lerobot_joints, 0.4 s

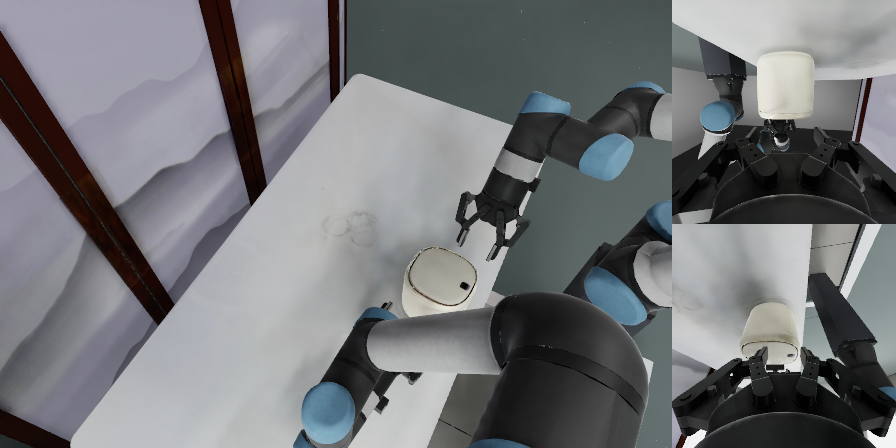R joints -200 -113 141 -106 -53 73, 318 -64 169, 4 62 -78, -99 10 3, 52. L joints -182 -64 121 -56 -174 0, 372 124 135, -14 -99 0, 99 -14 0, 85. Camera 296 522 1017, 28 -49 -83, -87 -48 -1
{"right_j1.pos": -199.8, "right_j2.pos": -112.5, "right_j3.pos": 140.8, "right_j4.pos": -105.7, "right_j5.pos": -53.2, "right_j6.pos": 72.7, "right_grip.pos": 61, "left_j1.pos": -182.3, "left_j2.pos": -64.5, "left_j3.pos": 120.7, "left_j4.pos": -56.0, "left_j5.pos": -174.3, "left_j6.pos": 0.3, "left_grip.pos": 100}

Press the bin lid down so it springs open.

{"right_j1.pos": -186.0, "right_j2.pos": -110.5, "right_j3.pos": 136.7, "right_j4.pos": -111.4, "right_j5.pos": -63.8, "right_j6.pos": 88.2, "right_grip.pos": 61, "left_j1.pos": -182.3, "left_j2.pos": -64.4, "left_j3.pos": 120.7, "left_j4.pos": -56.0, "left_j5.pos": -174.3, "left_j6.pos": 0.3, "left_grip.pos": 100}
